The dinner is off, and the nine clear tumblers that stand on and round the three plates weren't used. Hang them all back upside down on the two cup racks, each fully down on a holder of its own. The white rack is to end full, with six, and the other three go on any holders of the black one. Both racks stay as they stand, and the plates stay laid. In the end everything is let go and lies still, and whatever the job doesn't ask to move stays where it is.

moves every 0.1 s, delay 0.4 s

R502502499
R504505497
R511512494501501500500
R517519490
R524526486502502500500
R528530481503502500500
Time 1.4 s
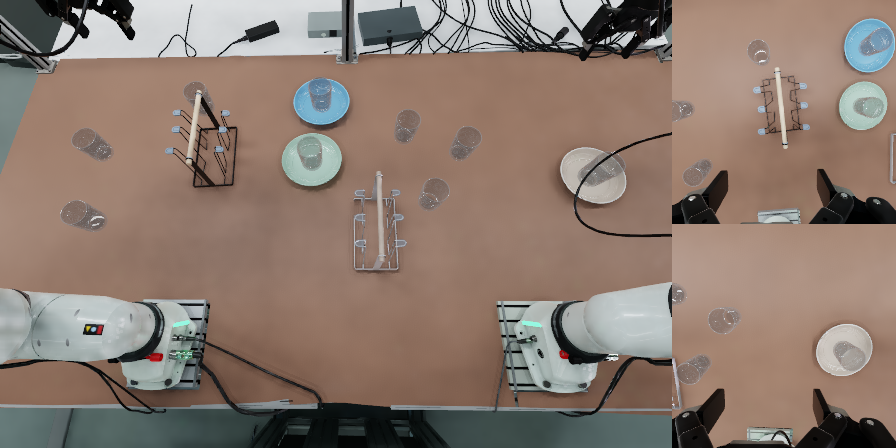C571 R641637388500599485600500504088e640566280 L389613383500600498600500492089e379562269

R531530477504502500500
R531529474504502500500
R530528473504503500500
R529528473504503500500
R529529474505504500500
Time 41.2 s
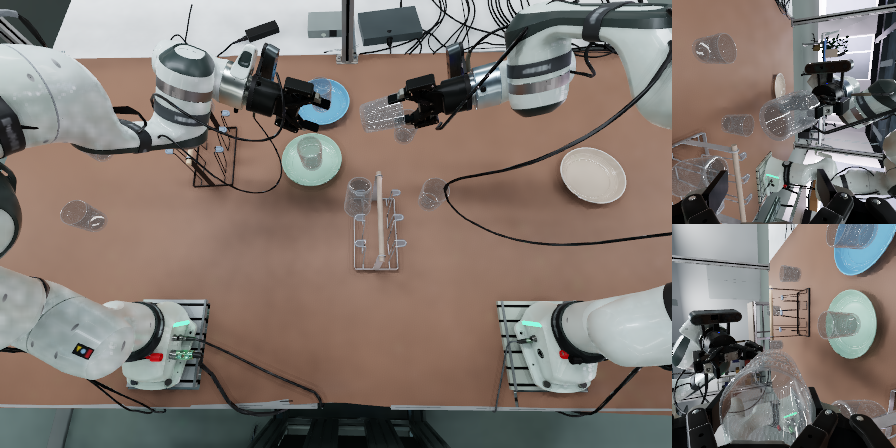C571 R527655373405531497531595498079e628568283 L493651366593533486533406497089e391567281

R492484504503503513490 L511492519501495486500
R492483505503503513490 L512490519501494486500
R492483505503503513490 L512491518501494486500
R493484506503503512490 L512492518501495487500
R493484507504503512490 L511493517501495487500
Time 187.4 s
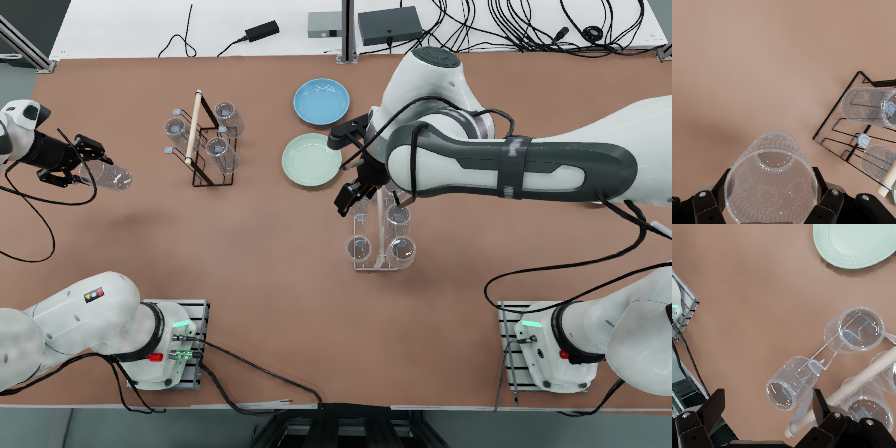C571 R506666317469592475569540561088e619565268 L343681349522597514577474558079e381561249

R478495522490503511500 L543476508510506490490
R478495523491503511500 L544475509510506489490
R477495523491503512500 L545474510511507487490
R475493525490504513500 L550471512512507486490
R478495523492503512500 L541474510510506488490
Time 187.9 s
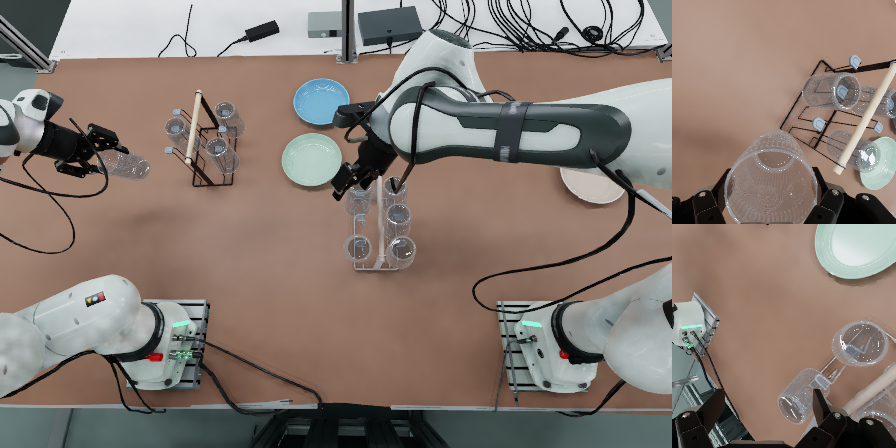C571 R503664324457586471569552550088e618566271 L357676354531593518577464552079e382561245

R477496525492503512500 L542472512510506487490
R476495526492504513500 L544470513511507486490
R475494529492505515500 L549467516512508484490
R477496525494503513500 L540471513511507487490
R477496528494503513500 L541472514511507486490
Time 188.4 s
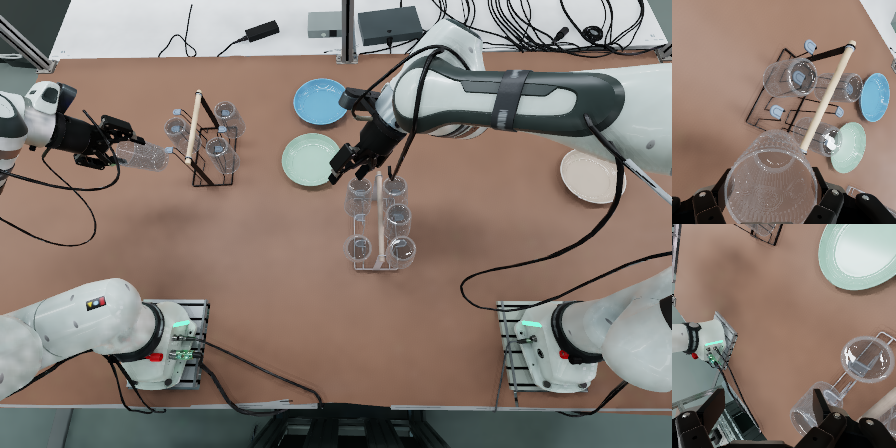C571 R500662330447579468567562540088e617568275 L371672357543588522575452545079e382561243

R475495529494504514500 L543471515511507484490
R473494532493506516500 L548470517511508482490
R477496527495504513500 L537475514509507486490
R477497529496505514500 L538477516509507485490
R475495531496505515500 L541477518509507483490
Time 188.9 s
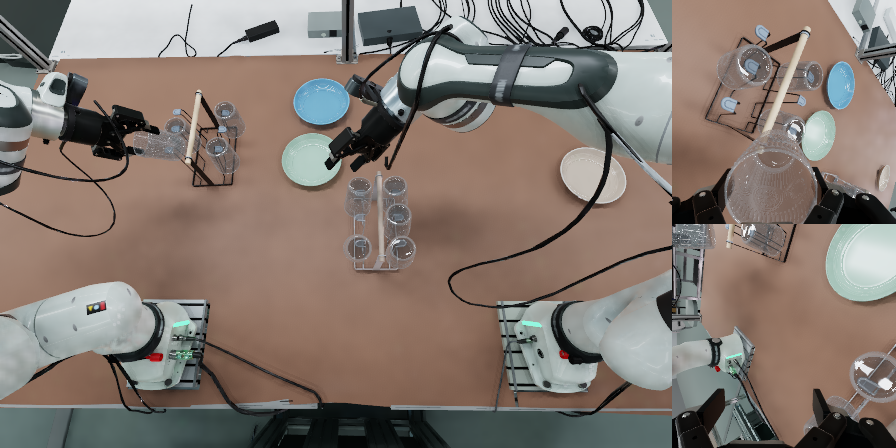C571 R497660337436570468563572530088e616569279 L384666361555580524571440536079e381561243

R473493533496506517500 L545476520510508481490
R473493537496508518500 L548476520510509480490
R472494539496508518500 L550475521510509479490
R472495537496508517500 L547476520510509480490
R471494538497508518500 L547476520509509479490
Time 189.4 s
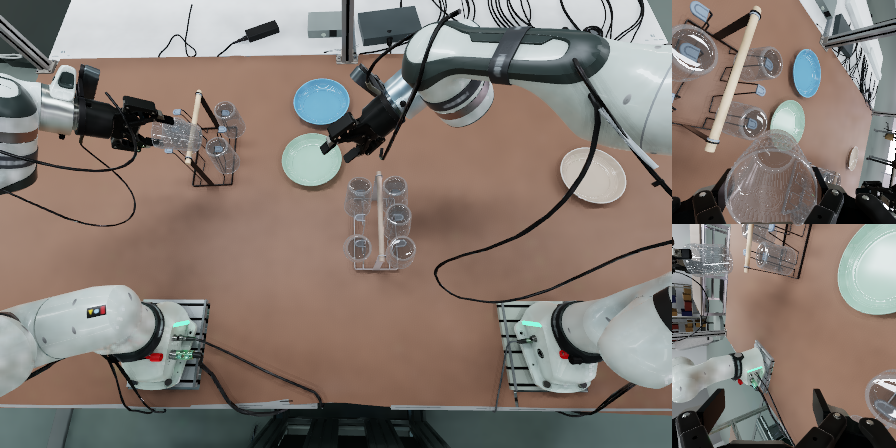C571 R493658344425559470555581520088e615571282 L398660364568569524564428527079e380561245

R469493540497509519500 L548476520509509478490
R471493538498509518500 L543477519509508479490
R470493539499510518500 L545479518509508478490
R469492540499510519500 L547479518509508477490
R471493536500509517500 L541479516508506479490
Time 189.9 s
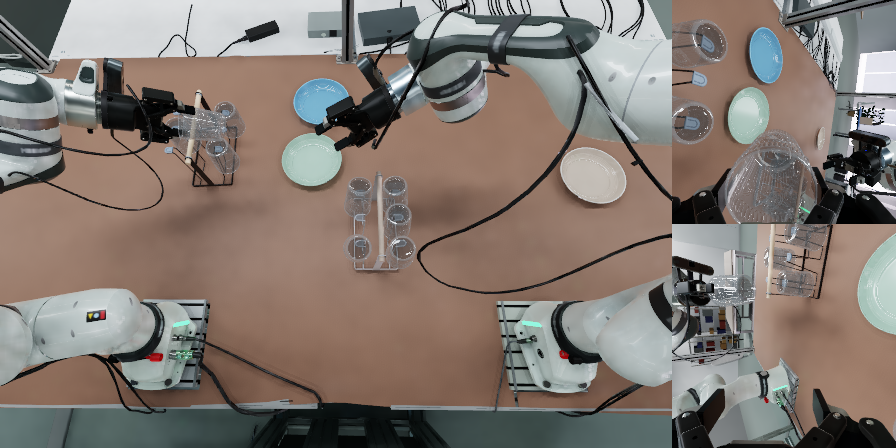C571 R487654354412542476541591509088e614574288 L416655368584550518548414515079e377561254

R470493536500509518500 L542481516507506479490
R469492535500510518500 L540481515507506479490
R470492534500510517500 L539480514507506479490
R475496529501508513500 L529483514507504483490
R477497526502507511500 L525484514506502485490
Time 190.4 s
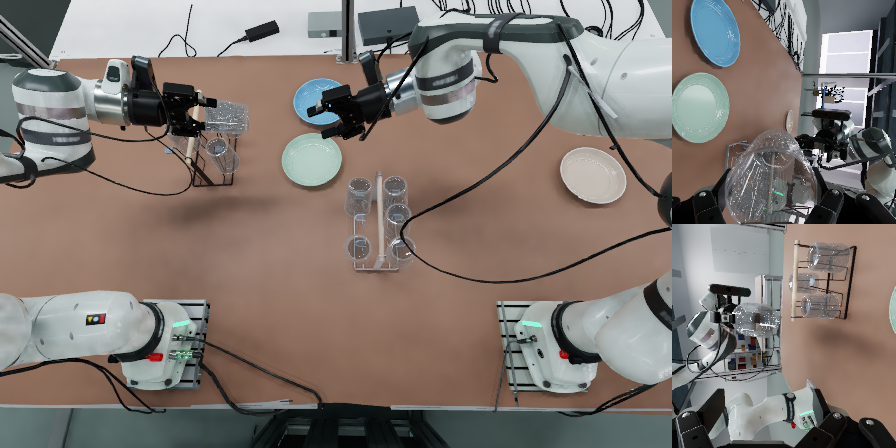C571 R481651361405527484527596502088e612577292 L430652370594533510532406508079e376562265

R479496524502507511500 L522483513506501486490
R480495523502507511500 L522481511506501486490
R481497522502506510500 L520481510506501487490
R483498522502506509500 L518482510506500488490
R484499522502506508500 L516483511506499489490
